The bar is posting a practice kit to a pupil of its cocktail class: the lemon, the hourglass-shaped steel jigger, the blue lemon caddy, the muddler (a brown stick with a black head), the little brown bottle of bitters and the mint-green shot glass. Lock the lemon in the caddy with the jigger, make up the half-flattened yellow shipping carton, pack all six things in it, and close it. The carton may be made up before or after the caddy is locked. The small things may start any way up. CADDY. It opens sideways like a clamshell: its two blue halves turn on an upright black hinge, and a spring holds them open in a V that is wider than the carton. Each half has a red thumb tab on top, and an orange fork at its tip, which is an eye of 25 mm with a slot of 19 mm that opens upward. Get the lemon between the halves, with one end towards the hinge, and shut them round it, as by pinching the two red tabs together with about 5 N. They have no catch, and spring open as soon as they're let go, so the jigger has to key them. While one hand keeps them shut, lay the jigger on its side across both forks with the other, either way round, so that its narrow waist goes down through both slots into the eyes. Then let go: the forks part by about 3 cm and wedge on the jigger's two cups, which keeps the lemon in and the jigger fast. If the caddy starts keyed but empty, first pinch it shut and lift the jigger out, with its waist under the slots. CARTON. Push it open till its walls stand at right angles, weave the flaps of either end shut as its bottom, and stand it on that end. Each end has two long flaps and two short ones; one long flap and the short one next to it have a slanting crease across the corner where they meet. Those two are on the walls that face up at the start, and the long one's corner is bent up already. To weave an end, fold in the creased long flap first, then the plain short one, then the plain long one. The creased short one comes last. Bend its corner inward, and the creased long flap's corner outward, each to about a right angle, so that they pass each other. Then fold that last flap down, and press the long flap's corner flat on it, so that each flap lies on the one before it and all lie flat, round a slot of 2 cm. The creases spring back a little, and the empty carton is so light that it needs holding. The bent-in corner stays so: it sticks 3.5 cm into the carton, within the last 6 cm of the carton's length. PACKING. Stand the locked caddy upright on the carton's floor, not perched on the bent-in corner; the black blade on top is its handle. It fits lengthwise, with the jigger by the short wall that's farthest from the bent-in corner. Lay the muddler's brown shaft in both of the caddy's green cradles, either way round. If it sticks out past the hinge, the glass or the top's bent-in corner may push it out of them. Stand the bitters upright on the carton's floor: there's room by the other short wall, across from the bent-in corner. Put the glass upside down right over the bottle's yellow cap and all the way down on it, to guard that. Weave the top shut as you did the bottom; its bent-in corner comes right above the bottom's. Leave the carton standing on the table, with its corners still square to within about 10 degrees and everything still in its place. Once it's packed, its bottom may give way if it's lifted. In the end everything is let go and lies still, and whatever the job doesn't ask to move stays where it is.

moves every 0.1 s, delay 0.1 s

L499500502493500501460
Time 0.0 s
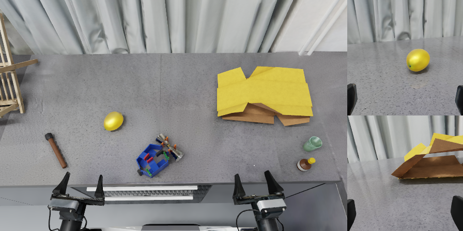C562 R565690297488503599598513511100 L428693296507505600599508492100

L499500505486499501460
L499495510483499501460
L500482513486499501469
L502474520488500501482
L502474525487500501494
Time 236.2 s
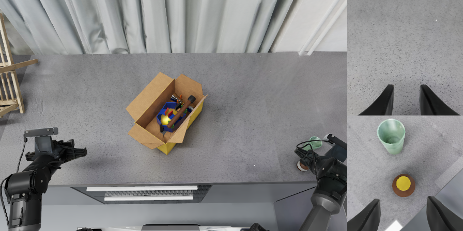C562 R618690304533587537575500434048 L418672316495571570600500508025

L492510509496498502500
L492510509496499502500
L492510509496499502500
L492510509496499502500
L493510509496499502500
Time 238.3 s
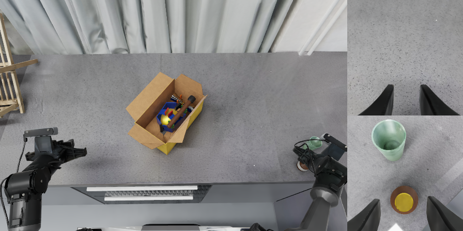C562 R622698309533587537575500434048 L418672316495571570600499508025

R503512503 L492510509496498502500
R502510502500500501492 L492510509496498502500
R502508501500500501492 L492510509496499502500
R501507501500500501485 L492510509496499502500
R501507500500500501485 L492510509496499502500
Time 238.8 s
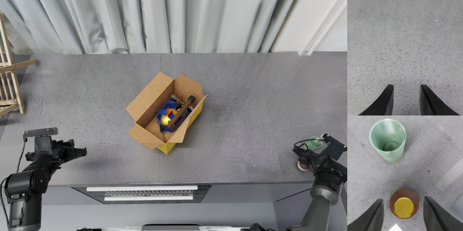C562 R623700310533587538575500434035 L418672316495571570600499508025

R501507500500500501485 L493510509496499502500
R501506500500500501485 L493510509496499502500
R501506500500500501486 L493510509496498502500
R501506500500501501488 L492510509496498502500
R501506500500501501492 L492510509496498502500
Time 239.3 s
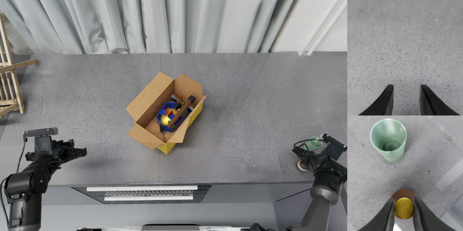C562 R622700310533587538575500434019 L418672316495571570600499508025

R501506500500501501492 L492510509496499502500
R501506500500500501492 L492510509496499502500
R501506500 L492510509496498502500
R501506500 L493510509496498502500
R501506500 L493510509496498502500
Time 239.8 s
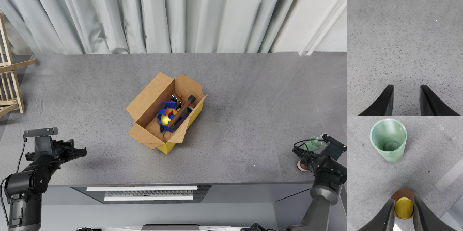C562 R622700310533587538576500434019 L418672316495571570600499508025

R501506500 L492510509496499502500
R501506499 L492510509496499502500
R501506499 L492510509496499502500
R501506499 L493510509496499502500
R500506499 L493510509496499502500
